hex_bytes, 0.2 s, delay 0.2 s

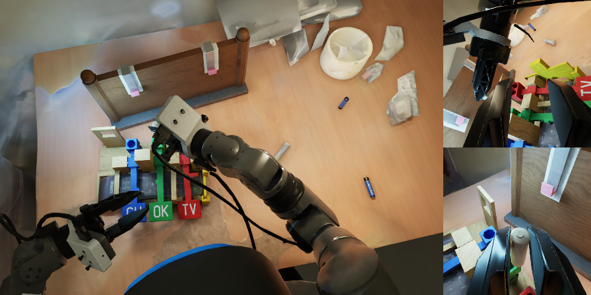R -119 553 246, -81 36 47, 50 0 87, 13. L -136 543 101, 84 15 52, 28 71 -65, 30. Camera 687, 0 94 34, 100 0 0

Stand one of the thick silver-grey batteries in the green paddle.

7FE7F382E7DC7D782CFFF800800800800800800A30
